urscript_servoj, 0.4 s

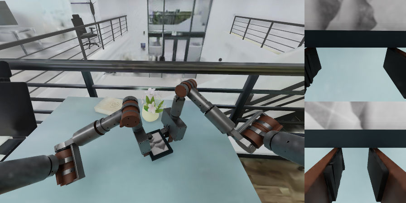R joints -33 86 56 -70 43 112 -64, 588 -83 80, -5 12 -99, 92 39 0, 27. L joints -133 -99 146 -93 -34 113 -15, 533 47 79, 5 -11 -99, -92 -39 0, 72. Torso joints 426. Base. Camera 148 -2 646, 80 1 -60, 1 -100 0
servoj([-0.5725, 1.5061, 0.9843, -1.2166, 0.7444, 1.9627, -1.1102]) # right
rq_move(161) # right
servoj([-2.3279, -1.7355, 2.5411, -1.6213, -0.5920, 1.9691, -0.2657]) # left
rq_move(0) # left
set_torso([0.426])
set_base([0.000, 0.000, 0.0000])

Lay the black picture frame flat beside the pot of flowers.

servoj([-0.5375, 1.5182, 1.0265, -1.0287, 0.6755, 1.8595, -1.1133]) # right
rq_move(163) # right
servoj([-2.4244, -1.7092, 2.4897, -1.3613, -0.6461, 1.8007, 0.0442]) # left
set_base([0.000, 0.000, -0.0038])
